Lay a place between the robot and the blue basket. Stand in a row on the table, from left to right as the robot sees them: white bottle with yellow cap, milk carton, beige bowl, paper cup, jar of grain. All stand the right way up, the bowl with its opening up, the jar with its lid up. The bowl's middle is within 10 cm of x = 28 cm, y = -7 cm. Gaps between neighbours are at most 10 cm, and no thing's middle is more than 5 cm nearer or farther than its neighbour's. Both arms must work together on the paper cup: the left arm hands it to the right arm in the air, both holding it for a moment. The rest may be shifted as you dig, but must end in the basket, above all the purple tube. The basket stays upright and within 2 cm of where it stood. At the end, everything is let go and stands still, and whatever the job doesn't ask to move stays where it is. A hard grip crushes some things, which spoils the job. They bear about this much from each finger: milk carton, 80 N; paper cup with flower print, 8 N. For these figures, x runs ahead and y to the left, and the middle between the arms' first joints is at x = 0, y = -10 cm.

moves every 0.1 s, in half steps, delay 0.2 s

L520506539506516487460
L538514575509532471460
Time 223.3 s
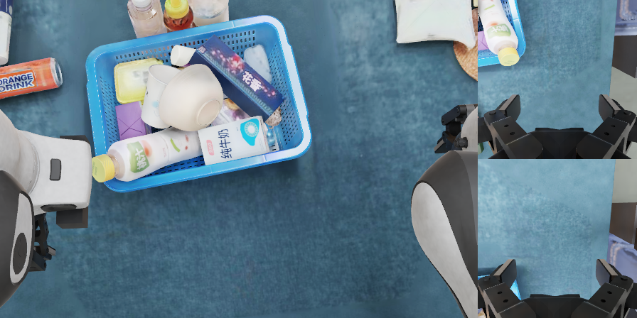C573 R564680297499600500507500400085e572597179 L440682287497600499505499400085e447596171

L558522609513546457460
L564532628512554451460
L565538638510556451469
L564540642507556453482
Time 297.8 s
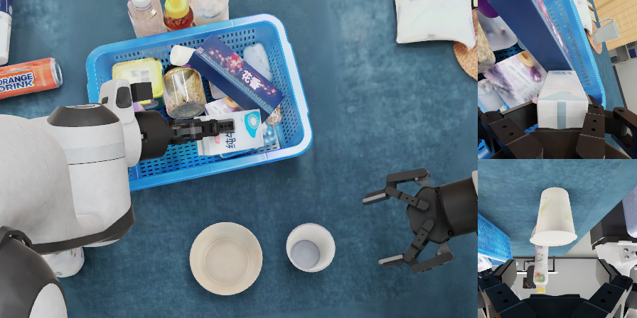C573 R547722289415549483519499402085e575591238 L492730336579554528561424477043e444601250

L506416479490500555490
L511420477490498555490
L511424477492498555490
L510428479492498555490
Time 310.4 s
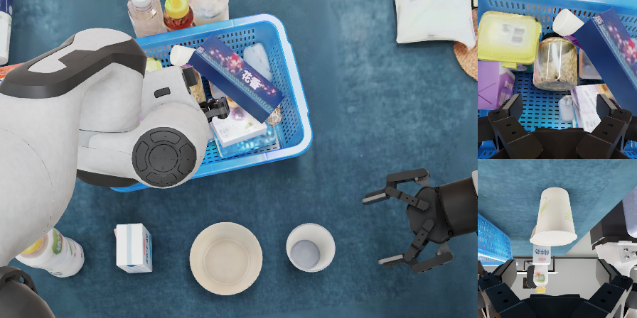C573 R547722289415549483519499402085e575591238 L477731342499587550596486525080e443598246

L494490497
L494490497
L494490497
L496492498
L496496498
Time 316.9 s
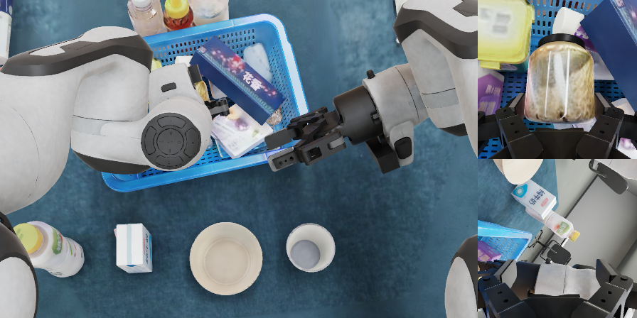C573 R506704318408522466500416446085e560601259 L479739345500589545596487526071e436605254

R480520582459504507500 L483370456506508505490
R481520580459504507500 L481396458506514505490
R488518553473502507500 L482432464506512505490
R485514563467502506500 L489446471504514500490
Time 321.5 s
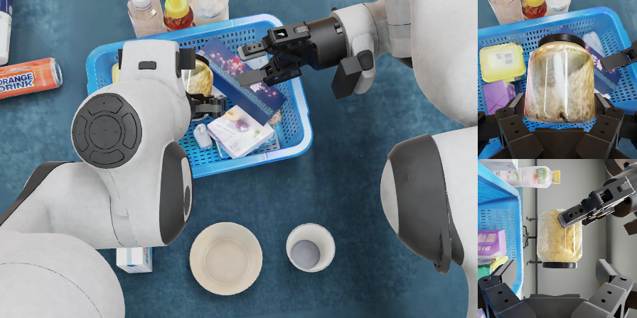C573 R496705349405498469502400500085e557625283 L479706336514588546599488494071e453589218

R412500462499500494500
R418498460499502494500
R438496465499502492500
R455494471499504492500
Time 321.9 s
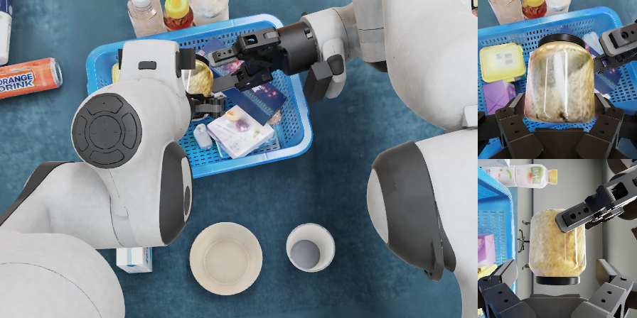C573 R483705345406497466503400501085e554625282 L479706336514588546599488494071e453589218

R476494479499504492500
R490494485499506492500
R497496488499506492500
R499498490499506492500
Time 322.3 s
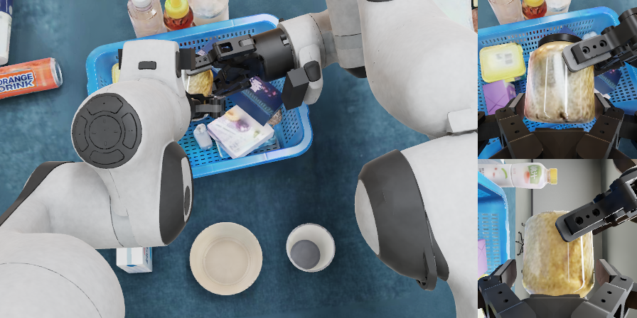C573 R477705343406497465504400500085e551624281 L479706336514588546599488494071e453589218

R499498488499506492465
R499496490499506492465
R499496490499506492466
R497498488499506492481
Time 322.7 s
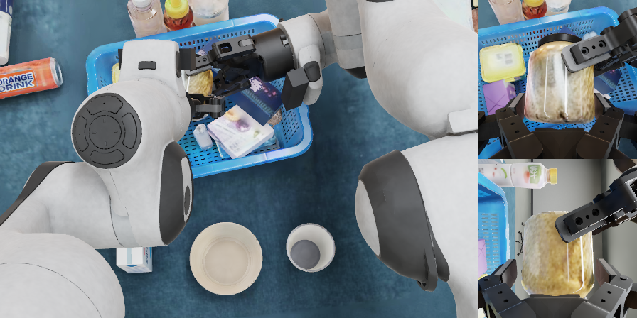C573 R478704343406496465504400501069e551624281 L479706336514588545599488494071e453589218

R497498488499504492481
R497498488499504492481
R497498488499504492490
R497498488499504492490
R497498488499504492490
R497500488499504492490
R497500488499504492490
R496500485499502494490
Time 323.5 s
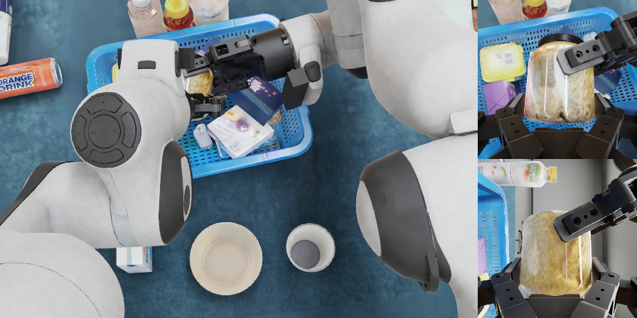C573 R478704343406497467503400500069e552623280 L479706336514588545599487494071e453589218

R496502485499498494490
R494502485 L498504500
R494502485498496496490 L498504500
R494502485498496496490 L498504500
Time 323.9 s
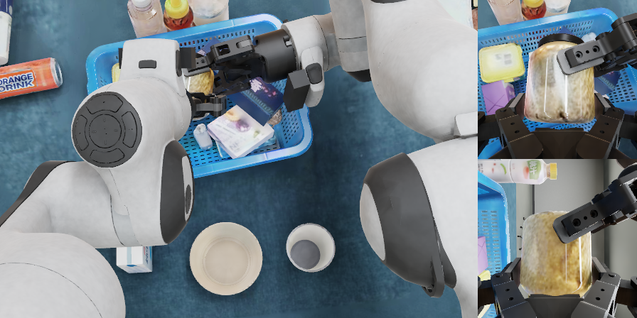C573 R478704343405498469502400501069e552622279 L479706337514588546599487494071e453589218

R494502485498496496490 L498504500500502502515
R494502485498496496490 L498504500500502502515
R494502485498496496490 L498504500500502502515
R496500485 L496504498498502502507
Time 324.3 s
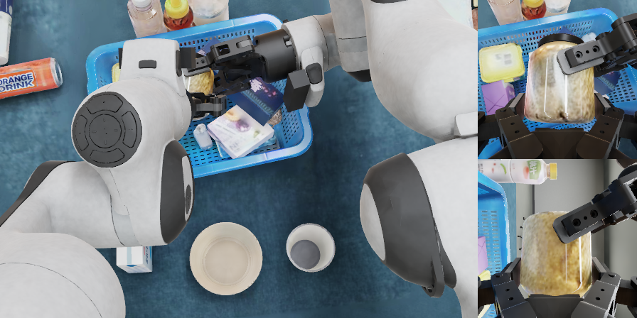C573 R478704343405498469502400501069e552622279 L479705337514588546599487494078e453589218

R499492492 L495510493
R504490496 L495512491
R506490499 L497512492
R506490499 L497512492
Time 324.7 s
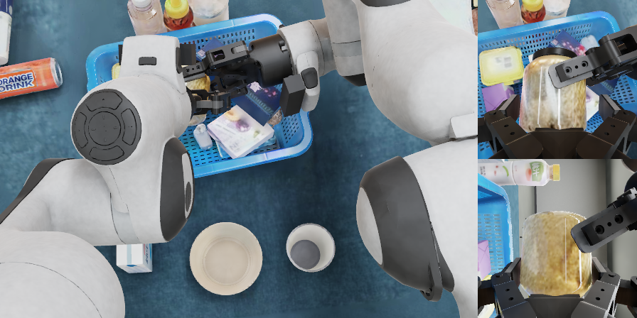C573 R477705341405499469500400501069e551621279 L480705337514588546599487494085e453589218

R506492501 L497512492
R506492501 L497512492
R506492501 L497512492
R506492501 L497512492
R506492501 L495510491
R506490501 L493480489
R504490502 L492446485
R504494502 L490422483
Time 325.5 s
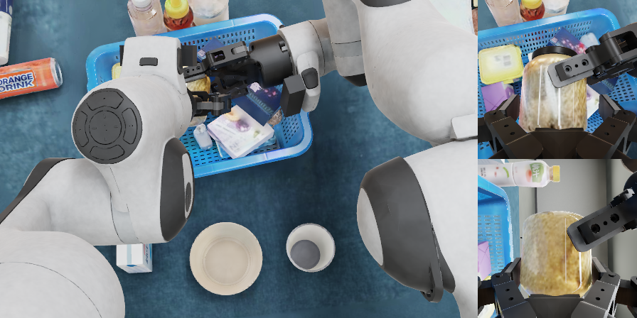C573 R477705341405500468500400501069e551621278 L480705337514588545599487493085e454589217

R504498500 L490402481
R549510496506498501490 L492400479
R594520491512496501490 L493410477504496498500
R616520475528494503490 L494430479504496498500
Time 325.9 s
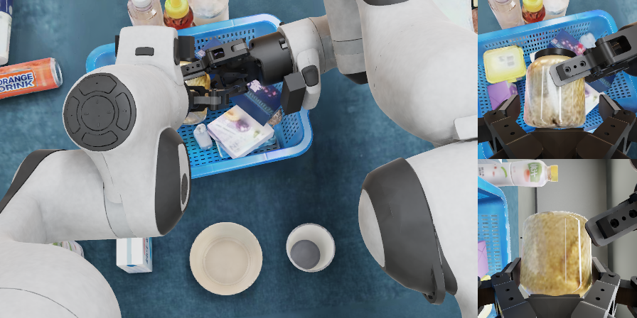C573 R477704341405500468499400501069e552620278 L479697336514589543599488493085e455589211

R623514460541494507490 L494446481
R613506445549494510490 L498464486
R598498435553492510490 L499478488503496494500
R589494428553492510490 L499484490501496494500
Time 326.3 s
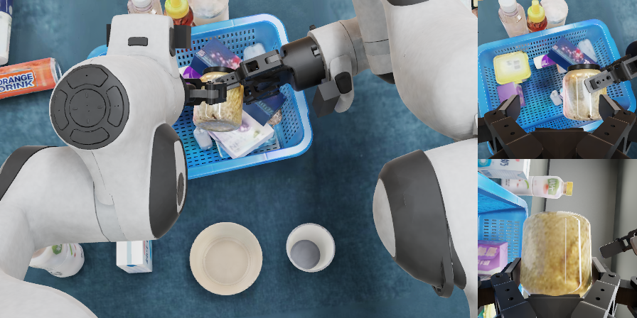C573 R494709338406507465498401485069e556618277 L478689334513589544599490492085e456589203

R585494427553492508490 L499488490
R586498431555492508490 L499488490
R588502434556492506490 L501488492
R590504436556494506490 L501486492
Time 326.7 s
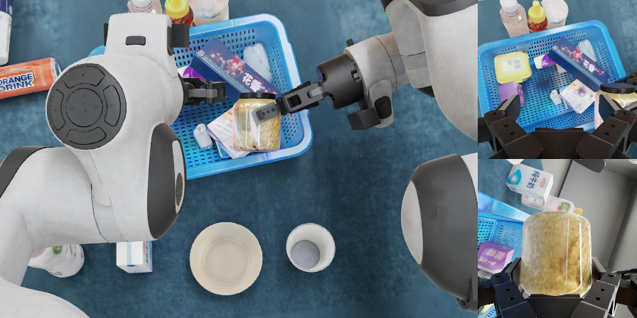C573 R507709328408514463502409459069e560612273 L478689334513589544599489493085e457589202

R592504436556494506490 L501488492
R590504436558494507490 L499488492
R590504436558494507490 L499488492
R590504438558494505490 L499488492
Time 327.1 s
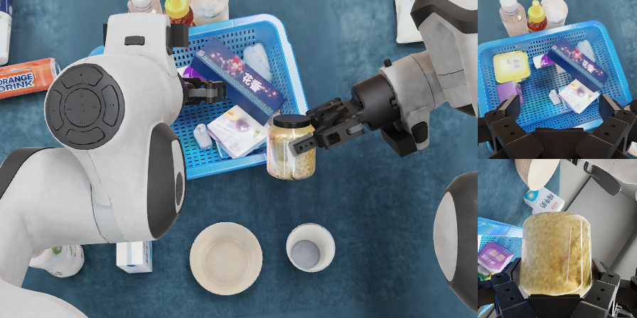C573 R520711319409522464506423436069e564606266 L478688334514589544599488494085e456589202

R588502438558494505490 L499488492
R588502438558494505490 L499488492
R588500436558492507490 L497490494
R588500436556492506490 L497494494
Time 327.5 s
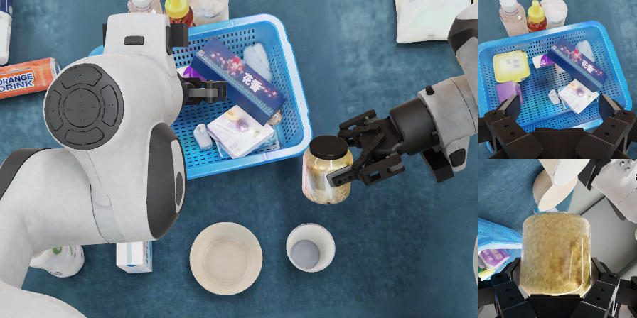C573 R533712310410531468510444418069e569600259 L478688334514589544599487494085e456589201

R588502438556492504490 L496500496
R588506438558494505490 L496504496
R588508438558494505490 L496506496
R584530435558492505490 L496506496
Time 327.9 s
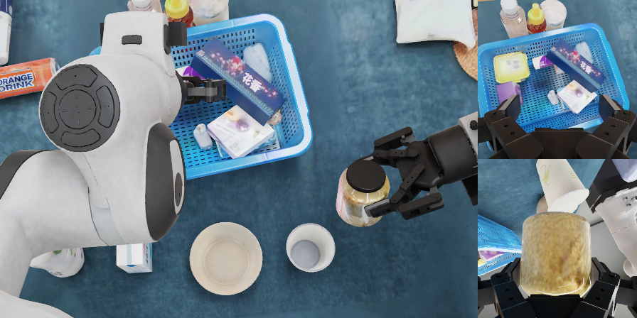C573 R546714301411537473515468407069e574596251 L478686334514588545599487494085e457589200

R578550433556492504490 L498506496
R553580444542494505490 L498504498
R529602455526496503490 L498504498
R510610469514496502490
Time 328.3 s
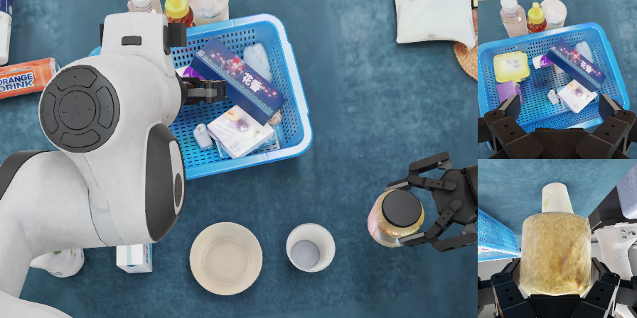C573 R558719292411542482518494402069e578595247 L478687333514588545599487494085e457589200

R500616482506496503490
R496606496
R496596504
R501582512
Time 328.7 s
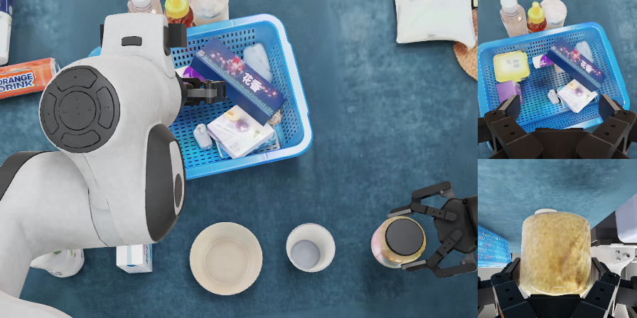C573 R558732286412544482520499402069e578598254 L478687333514588545599487494085e457589200

R506572519
R507562523504502504490
R507556523504504504490
R506544521504504504490
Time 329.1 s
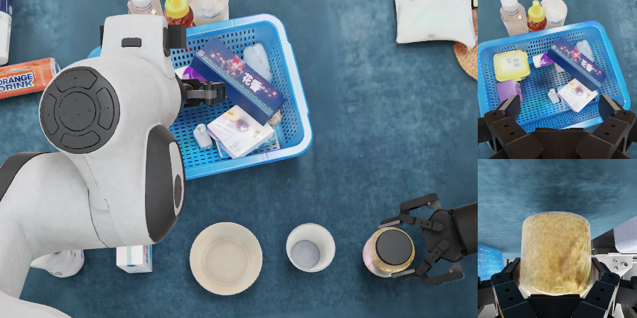C573 R558741285412544480521498402069e578604263 L478687333514589544599487494085e457589200

R504534519504502504490
R504526517506502505490
R502520518506502505490
R502518518506504505490
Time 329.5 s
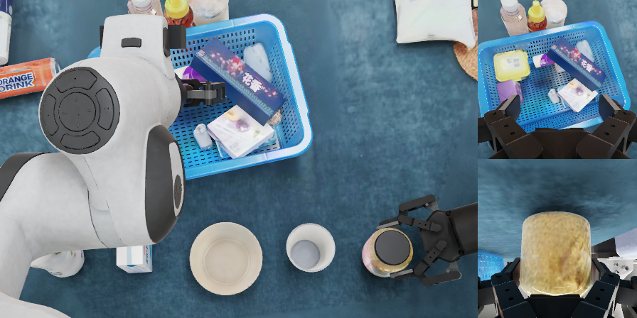C573 R558744285412544480521497402069e578606267 L478687333514588544599487494085e457589200

R502518516506504505490
R502518516506504505490
R502518516504504504490
R502518516504502504490
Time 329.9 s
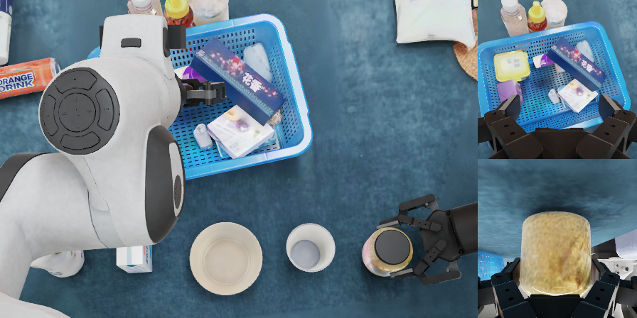C573 R558744285412544481521498402069e578607267 L478687333514588545599487494085e457589200

R500518516504502504490
R500518516504502504490
R500518514504502504490
R502518514504504504490
R502518514504504504490
R502518514504504504490
R502518514504504504490
R502518514504502504490
R503518512
R503516508
R501514508
